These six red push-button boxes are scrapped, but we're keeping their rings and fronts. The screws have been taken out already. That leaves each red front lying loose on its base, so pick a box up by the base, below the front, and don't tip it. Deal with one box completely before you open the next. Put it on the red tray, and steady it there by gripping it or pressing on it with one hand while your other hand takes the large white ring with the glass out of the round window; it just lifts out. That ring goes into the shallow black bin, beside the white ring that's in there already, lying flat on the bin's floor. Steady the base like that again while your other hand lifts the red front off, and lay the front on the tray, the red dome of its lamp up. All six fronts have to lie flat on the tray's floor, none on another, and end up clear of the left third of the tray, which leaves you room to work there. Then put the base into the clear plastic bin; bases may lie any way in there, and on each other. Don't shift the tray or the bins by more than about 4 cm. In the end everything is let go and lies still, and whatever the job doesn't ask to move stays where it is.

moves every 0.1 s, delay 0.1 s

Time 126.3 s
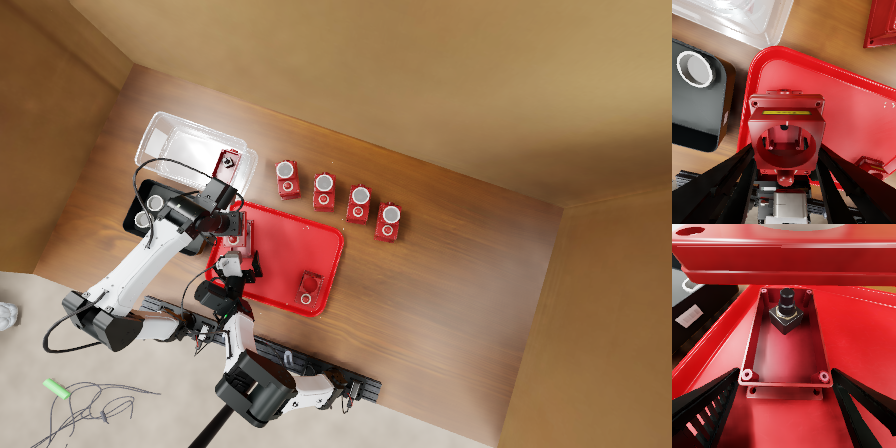C584 R423730252499558582600500501092 L425706270500600500600500503056

R500497501 L499501507
R500497501 L499501507
R499497500 L499501507
R499496500 L499501507
R499485499502500502500 L499501507
R498473497503500503500 L499501507
R499460491503500503500 L499502505
R499447487503501504500 L500501503
R496444488505501506500
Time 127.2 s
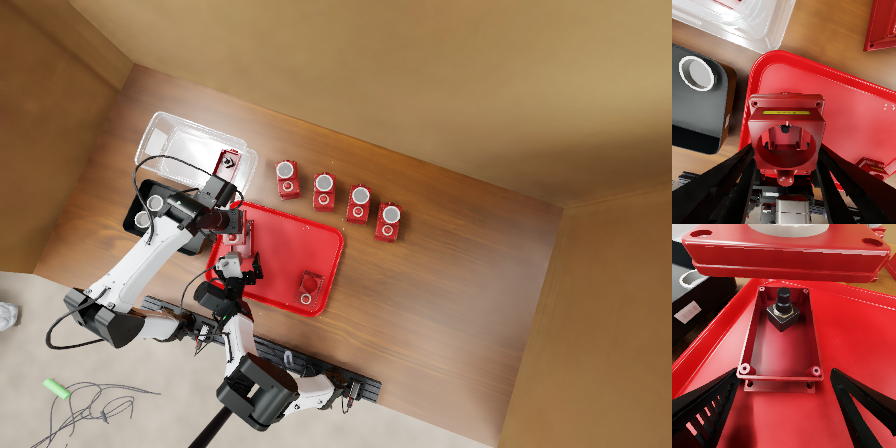C584 R424728250500560580600496502092 L424706271500600499600500502056

R501443488506502507500
R509445487506503506500
R510454489506503506500
R522462492505502505500
R535473492503501503500
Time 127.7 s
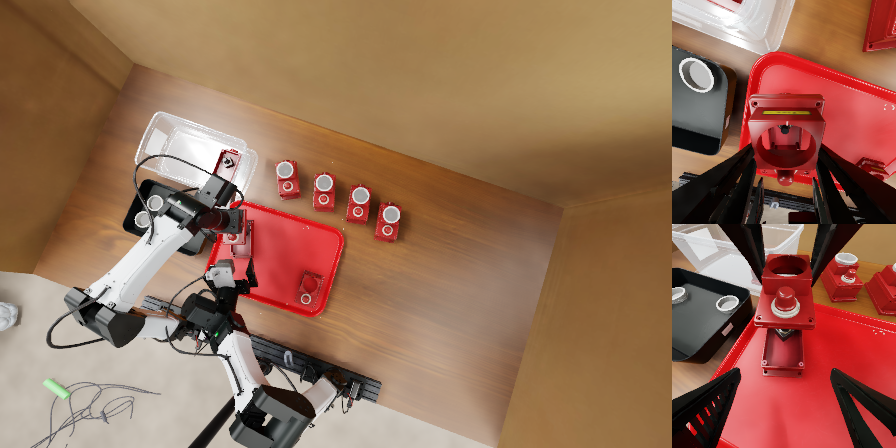C584 R424711245497559581600501504092 L425706272500600499600500502056

R530481494
R535482499503501502500
R539486500503501502500
R545487500
R545485503503501502500
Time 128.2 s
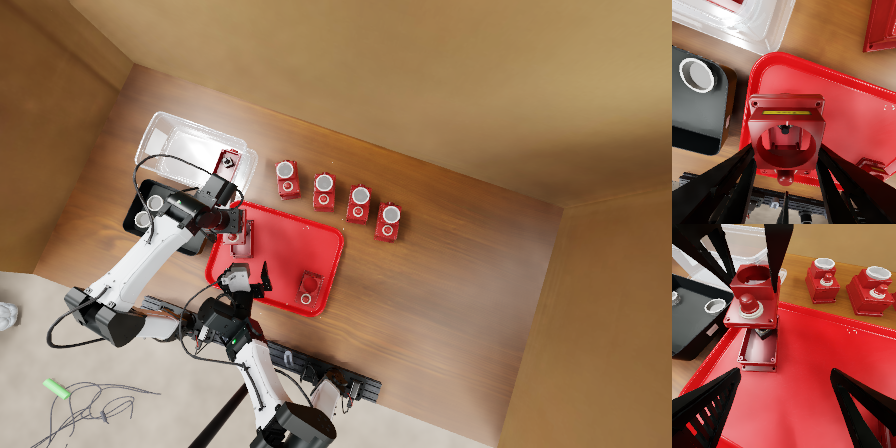C584 R437708244497559581600501503092 L424706272500600499600500502056

R544486504503501502500
R544488505503501501500
R544488506503501501500
R544489506503501500500
R538489505503501501500
